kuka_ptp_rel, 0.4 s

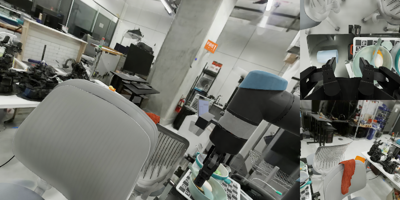R joints -168 -104 139 -123 -94 12, 284 178 296, 0 -7 -100, 0 -100 7, 48. Camera 305 605 520, 46 -85 -24, -75 -52 41

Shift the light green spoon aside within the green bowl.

PTP_REL {A1 -8.72, A2 -1.19, A3 0.21, A4 0.97, A5 2.06, A6 -9.15}
GRIP(20.9)
